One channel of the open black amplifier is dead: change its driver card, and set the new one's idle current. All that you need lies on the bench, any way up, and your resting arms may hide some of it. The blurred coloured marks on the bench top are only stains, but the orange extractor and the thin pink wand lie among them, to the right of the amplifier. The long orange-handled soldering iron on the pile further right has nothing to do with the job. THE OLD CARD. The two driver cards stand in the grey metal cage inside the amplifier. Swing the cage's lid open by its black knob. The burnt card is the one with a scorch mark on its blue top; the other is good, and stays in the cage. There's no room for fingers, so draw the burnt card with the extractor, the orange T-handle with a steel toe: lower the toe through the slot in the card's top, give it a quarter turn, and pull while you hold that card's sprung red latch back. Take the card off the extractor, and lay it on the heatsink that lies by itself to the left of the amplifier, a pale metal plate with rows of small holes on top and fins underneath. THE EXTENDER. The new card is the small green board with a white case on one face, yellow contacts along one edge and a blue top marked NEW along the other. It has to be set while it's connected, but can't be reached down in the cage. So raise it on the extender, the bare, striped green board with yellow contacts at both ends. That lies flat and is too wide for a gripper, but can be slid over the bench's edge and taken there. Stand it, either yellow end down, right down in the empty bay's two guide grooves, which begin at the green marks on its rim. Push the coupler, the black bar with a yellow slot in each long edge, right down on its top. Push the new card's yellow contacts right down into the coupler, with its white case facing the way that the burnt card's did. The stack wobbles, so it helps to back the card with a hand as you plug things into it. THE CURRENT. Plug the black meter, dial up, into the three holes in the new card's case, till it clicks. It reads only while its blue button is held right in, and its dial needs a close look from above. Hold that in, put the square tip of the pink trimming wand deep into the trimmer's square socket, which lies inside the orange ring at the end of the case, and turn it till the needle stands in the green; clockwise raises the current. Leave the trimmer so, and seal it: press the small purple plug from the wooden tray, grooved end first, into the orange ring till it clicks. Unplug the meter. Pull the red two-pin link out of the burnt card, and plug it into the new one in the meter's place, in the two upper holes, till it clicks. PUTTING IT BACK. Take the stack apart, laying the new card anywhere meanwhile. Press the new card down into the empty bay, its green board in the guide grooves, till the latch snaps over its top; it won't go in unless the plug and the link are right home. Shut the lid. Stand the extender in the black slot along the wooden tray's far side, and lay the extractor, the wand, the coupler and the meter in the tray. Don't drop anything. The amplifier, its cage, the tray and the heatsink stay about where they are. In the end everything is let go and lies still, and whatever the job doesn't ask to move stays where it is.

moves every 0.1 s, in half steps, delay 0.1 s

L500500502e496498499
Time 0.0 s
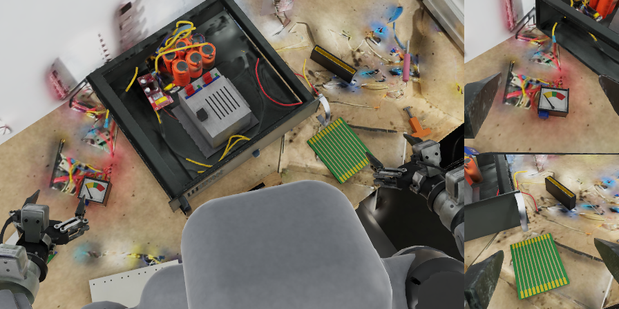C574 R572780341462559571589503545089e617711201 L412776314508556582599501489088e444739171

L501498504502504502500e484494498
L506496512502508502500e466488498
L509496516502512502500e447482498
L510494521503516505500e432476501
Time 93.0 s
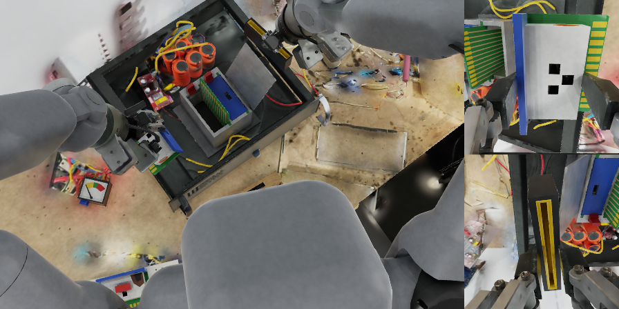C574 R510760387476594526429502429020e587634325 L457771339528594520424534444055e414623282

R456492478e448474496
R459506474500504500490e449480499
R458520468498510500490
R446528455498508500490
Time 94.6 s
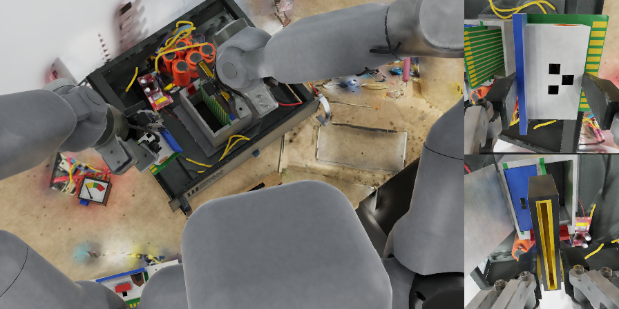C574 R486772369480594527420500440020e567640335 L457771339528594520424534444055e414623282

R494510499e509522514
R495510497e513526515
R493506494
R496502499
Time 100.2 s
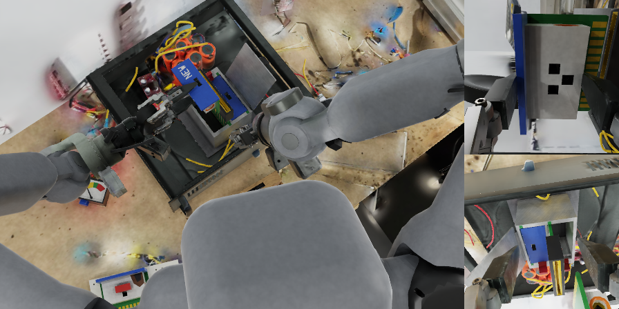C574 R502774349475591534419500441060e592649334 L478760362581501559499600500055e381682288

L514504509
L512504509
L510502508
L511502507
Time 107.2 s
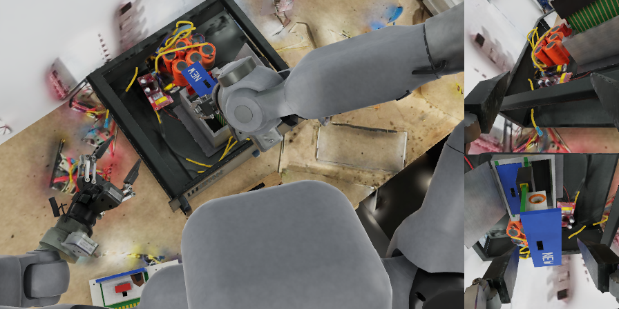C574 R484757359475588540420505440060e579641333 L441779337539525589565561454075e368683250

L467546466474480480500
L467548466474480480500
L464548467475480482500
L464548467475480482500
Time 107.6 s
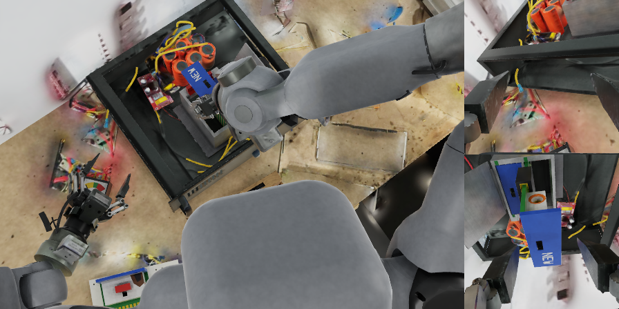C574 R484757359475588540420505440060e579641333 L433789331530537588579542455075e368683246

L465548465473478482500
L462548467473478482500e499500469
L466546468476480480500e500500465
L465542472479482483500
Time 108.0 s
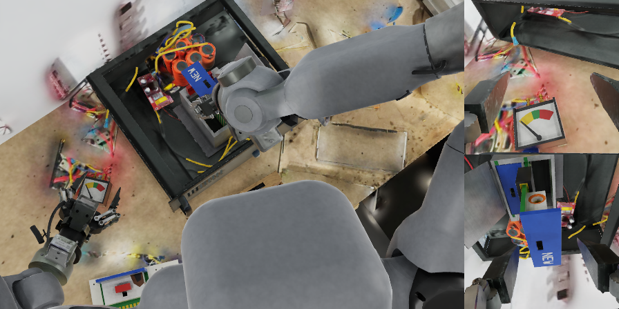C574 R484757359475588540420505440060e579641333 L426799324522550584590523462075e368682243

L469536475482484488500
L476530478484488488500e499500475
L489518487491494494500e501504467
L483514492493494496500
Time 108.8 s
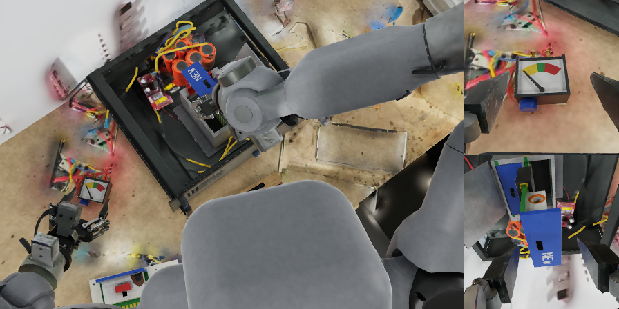C574 R484757359475588540420505440060e579641333 L419808319518561577596505474075e368682237

L490512492495496497500
L492512490495496497500
L494512490495496497500e501504486
L494510492e502504484
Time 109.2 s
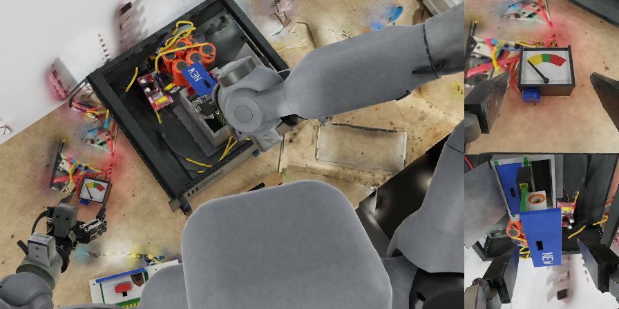C574 R484757359475588540420505440060e579641333 L417810318517563576597501476075e368683235

L495506495
L497504495
L499502496
hold
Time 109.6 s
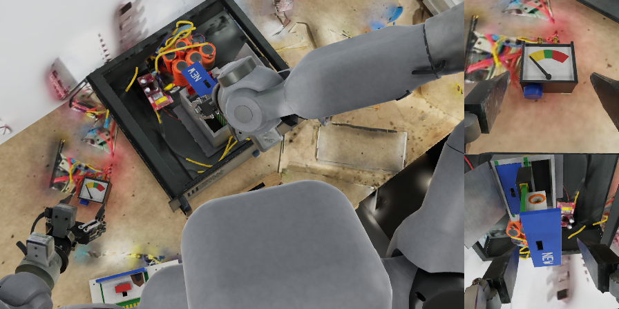C574 R484757359475588540420505440060e579641333 L416810317517564575597501477075e368683233

hold
hold
R498514510 L504512511
R496528520497498503500 L505522522
R500526516 L498514518
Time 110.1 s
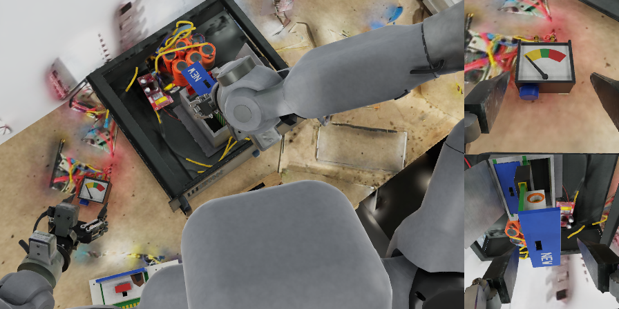C574 R483759360474588540421504439060e579642334 L417812318517564575597500477075e368685232

R503524515 L507516514
R497522514 L504520509
R497524512 L503518513
R498518508 L501514506e499508512
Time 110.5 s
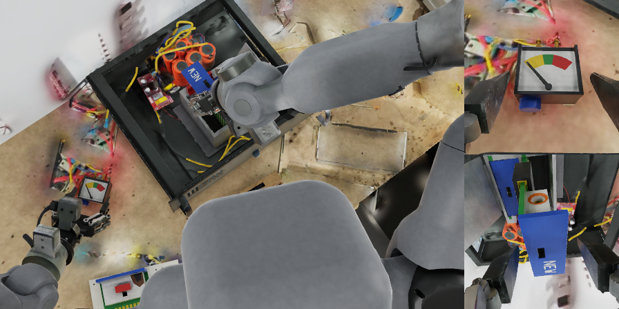C574 R482763362473588539421503439060e578645336 L418815322517564575597500477075e368687242

R499508504 L501510506e500508502
L501510506
L500510508
L500508508
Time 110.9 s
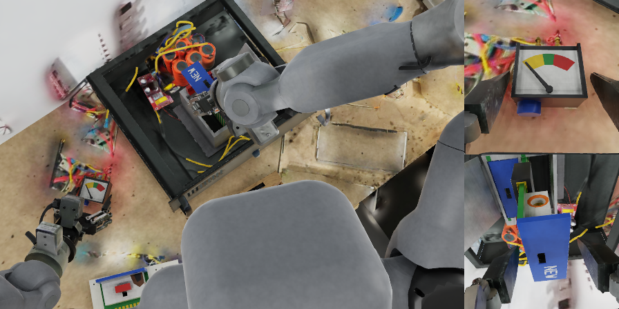C574 R482765363473588539421503439060e577646337 L418817323517564575597500477075e368689245

L500508508
L500510508
L501506504
Le500502492
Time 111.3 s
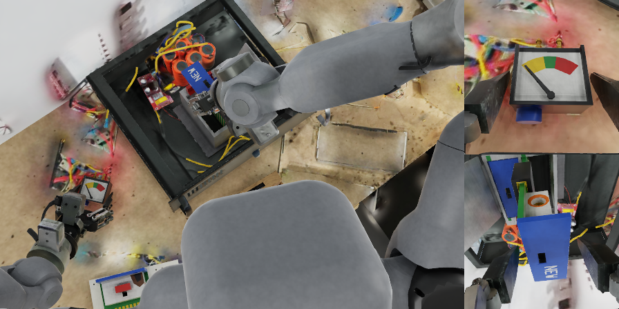C574 R482765363473588539421503439060e577646337 L418818325517564575597501477075e368690249

Le499502487
hold
hold
hold
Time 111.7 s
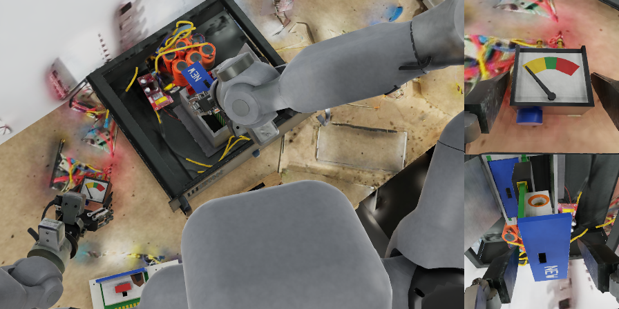C574 R482765363473588539421503439060e577646337 L418819325517564575597501477075e368690248

R502500500500500500460 L500500498498500500460
R502500500500500500460 L500500498498500500460
R500500500500500500460 L500498502500500500460
R500500500500500500460 L502498500500500498460
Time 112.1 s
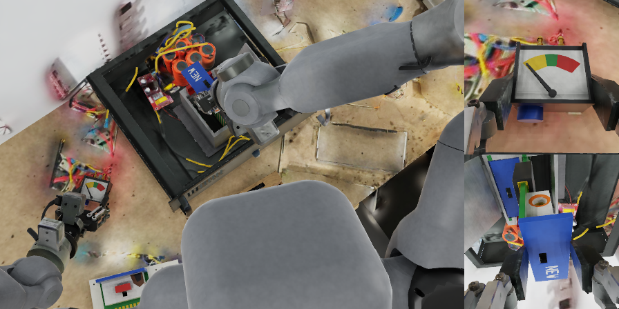C574 R482765363473588539421503439042e577646337 L418819325517565574597501477060e368690247

R500500500500500500460 L502498500500500498460
R500500500500500500460 L500498502500500500460
L498500502
hold
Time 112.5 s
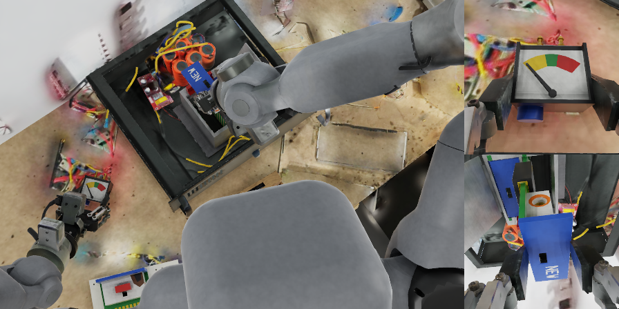C574 R482765363473588539421503439042e577646337 L418819325518564574597500477060e368690246

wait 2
L500472500
L502444500
L520414511503506497490
L534400522505514497490
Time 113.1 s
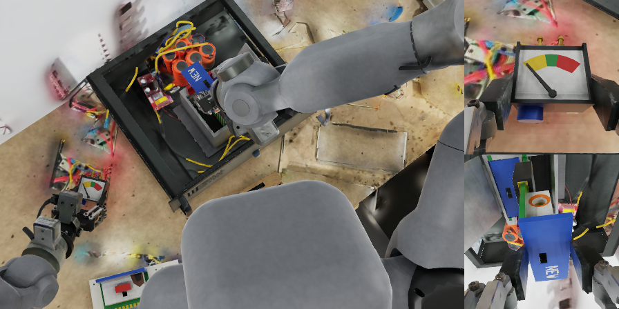C574 R482765363473588539421503439042e577646337 L418813324518566573597500475060e369689234

L542390534507518495490
L543384545510520494490
L553390549509526498490
L561404546508532500490
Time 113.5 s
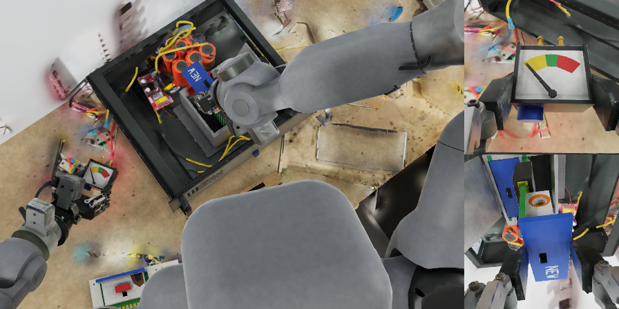C574 R482765363473588539421503439042e577646337 L427794328531564571592498462060e375694207

L564426543506532499490
L557446539504528499490
L552462532502524500490
L550466534502524500490
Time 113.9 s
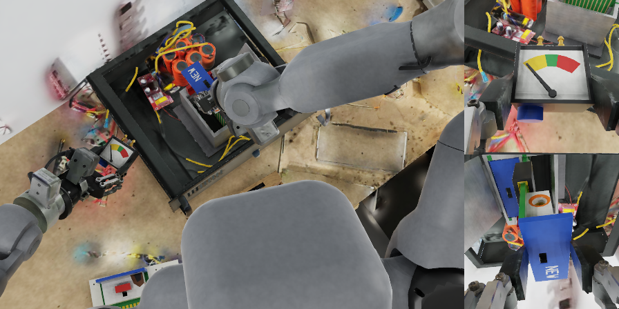C574 R482765363473588539421503439042e577646337 L439781336546561564582498443060e372692215

L554466535502526500490
L551466538503524503490
L553472538501524504490
L559476538502524502490
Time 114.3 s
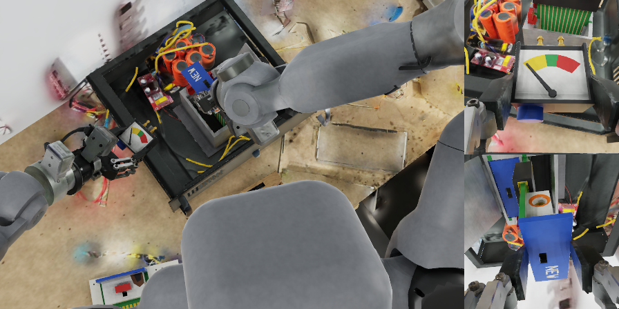C574 R482765363473588539421503439042e577646337 L450775342556562556571499430060e368685231

L555478539502522502490
L530490521500512502490
L524498520500506502490
L530502521
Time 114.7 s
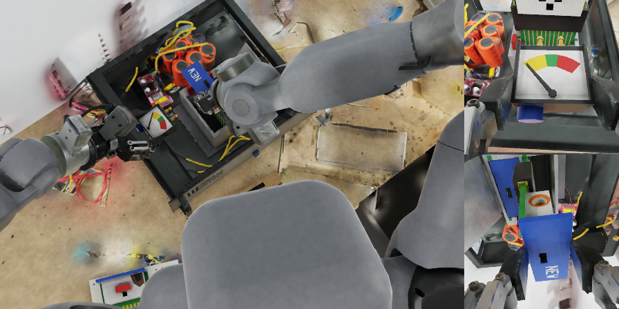C574 R482765363473588539421503439042e577646337 L459772348561562549562500422060e368679248

L534500524502504500490
L521500517
L515502514
L515502514
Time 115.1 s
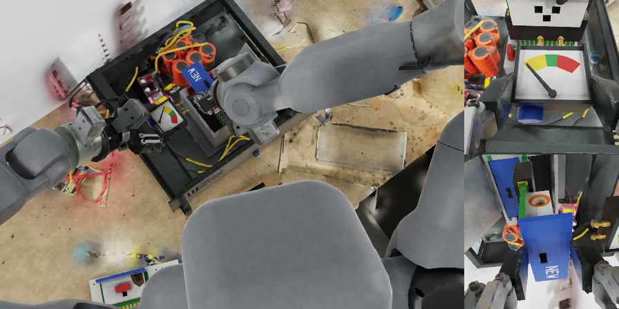C574 R482765363473588539421503439042e577646337 L464772351562563547561500421060e370677256

L516502512
L512502511
L510502510
L510502508
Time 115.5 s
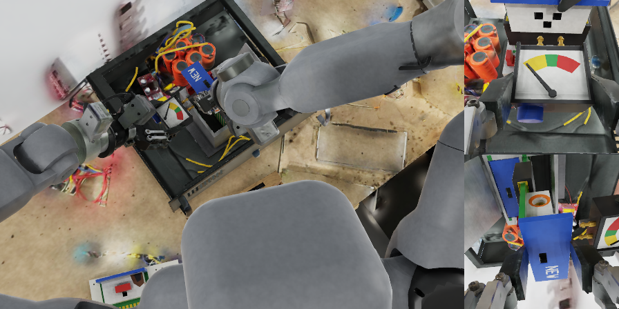C574 R482765363473588539421503439042e577646337 L467773353562563547561500420060e370676260

L510500508
L510500508
L505500507
L502498502
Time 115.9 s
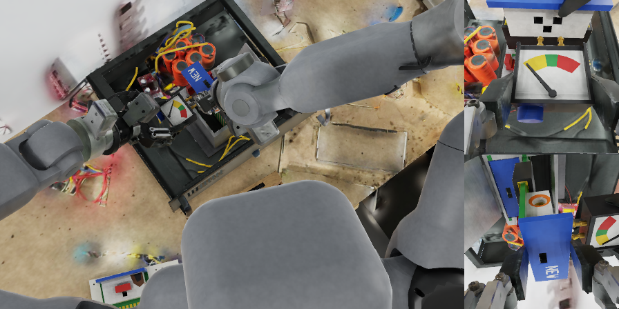C574 R482765363473588539421503439042e577646337 L469773355562563547561500420060e371676263

L502498502
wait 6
L503500503
L506498508500502500490
L506498508
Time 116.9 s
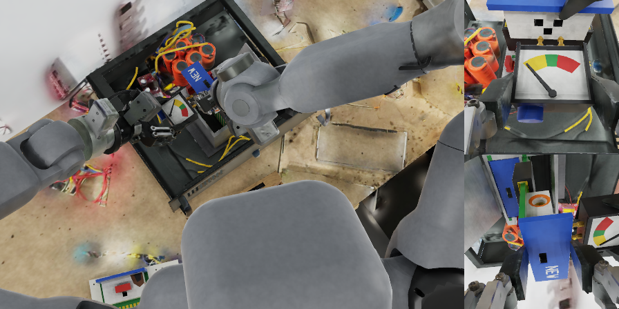C574 R482765363473588539421503439042e577646337 L469773355562562547560500420060e371676264

L506498510
L508500508500502502490
L506500510
L506500510
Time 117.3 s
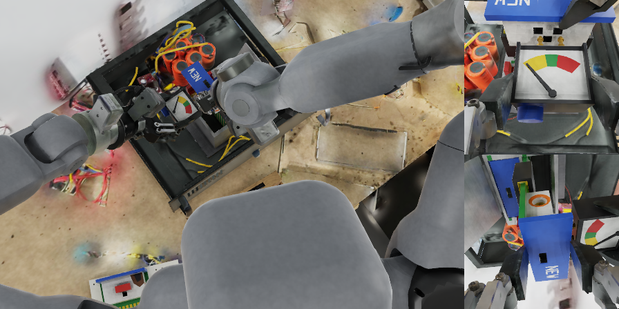C574 R482765363473588539421503439042e577646337 L471773357563563547559501420060e372675267

L506502510
L507502506
L505500505
L506500508
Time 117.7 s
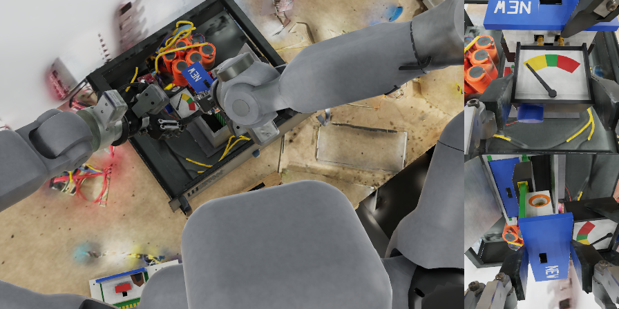C574 R482765363473588539421503439042e577646337 L473772358562563546559501419060e373675269

L505500507
L507500506
L509500506
L507500506
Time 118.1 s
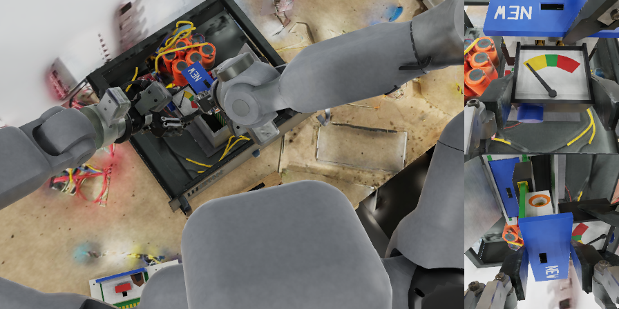C574 R482765363473588539421503439042e577646337 L474773360562563547559501420060e374675271

L507500506
L509498506
L509498506
L505500503
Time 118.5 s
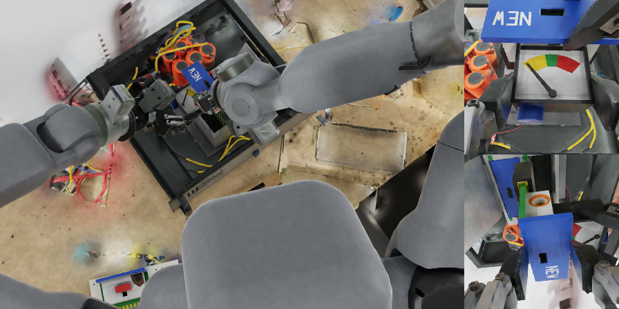C574 R482765363473588539421503439042e577646337 L475773361562563547559501420060e375675273

hold
L500500500
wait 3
R500500498500500500516 L498500500500500500520
R500500500500500500516 L498500498500500500520
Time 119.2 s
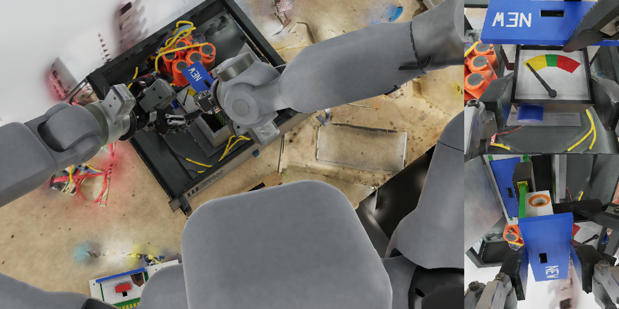C574 R482765363473588539421503439042e577645337 L476773361562563547559501420060e374675273

R507478489500500500514 L479500483500500500518
R515456481500500500506 L460500468500500500507
R537460498500506500500 L453502465
R559478521500512502500 L460502467
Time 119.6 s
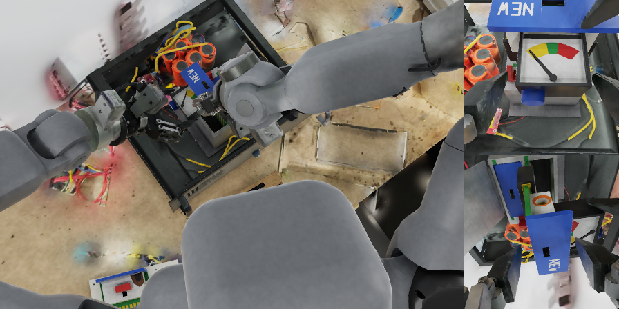C574 R485761361474588539421503439056e581643335 L471772357562563547559501420078e373675267

R560494526498514502500 L471502475
R559502528497514503500 L474506488
R561508530495516503500 L471508500498500502500
R570514536495518503500 L464512506
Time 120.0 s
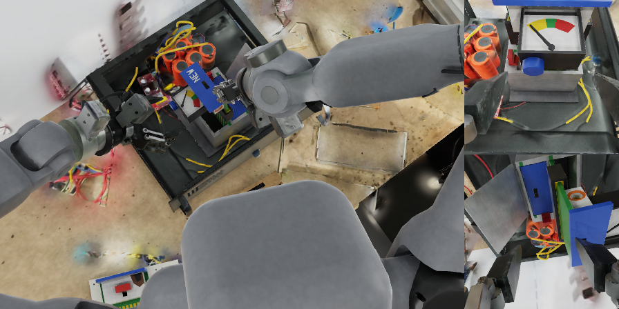C574 R496759366475588540415501447056e591644331 L465773354563563546559500419078e370676260

R542508524498512502500 L474508506
R544512522498510502500 L485506501
R553516528498512502500 L496502499
R570520536496518501500 L496502499
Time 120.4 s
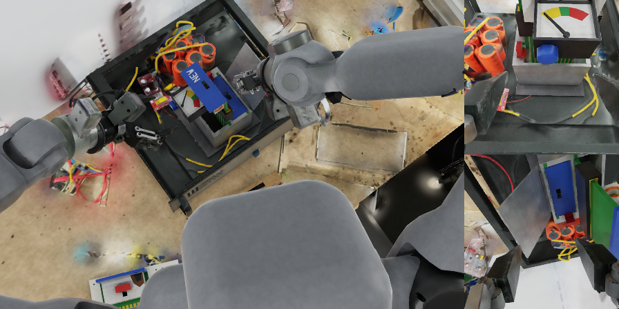C574 R505762372477589540411498454056e599646328 L462774355562564546560500420078e370676259

R543512520498510502500 L496502499
R543516520498510502500 L496502499
R552524524498512502500 L496502499
R567530531498516502500 L496502499
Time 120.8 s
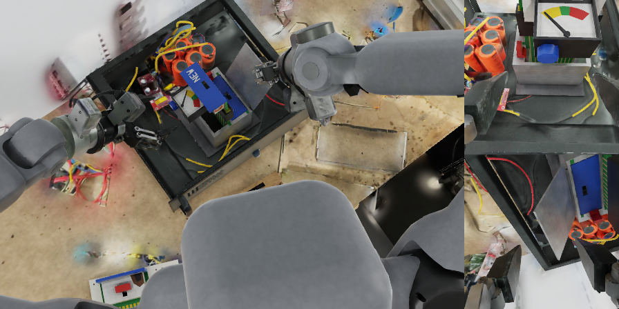C574 R515765377479589541408496461056e605649326 L462774355562564546560500420078e370676259

R544522516498510502500
R542522515498510500500
R551528520498510500500
R566536525496514501500
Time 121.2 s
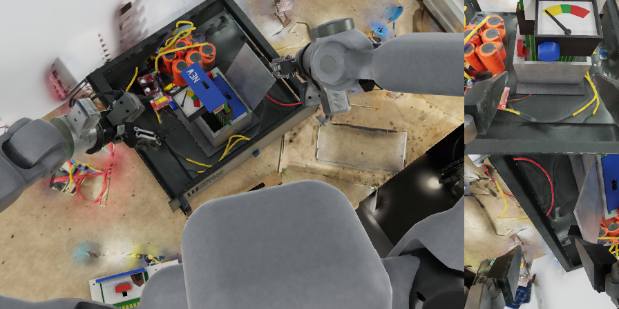C574 R524769381482589541405495468056e611653324 L461774354562564546560500420078e370676259

R544524514496510501500
R544524514498510500500
R553528518498510500500
R569536524498514500500
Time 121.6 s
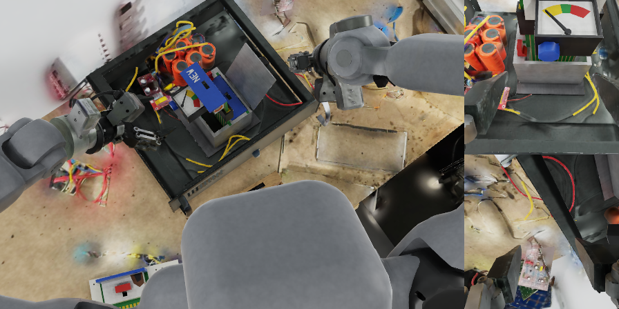C574 R534774385484590541403494475056e615656322 L461774354562564546560500420078e370676259

R544524514498508500500
R544524512498508500500
R554528516498510500500
R570538518496514499500
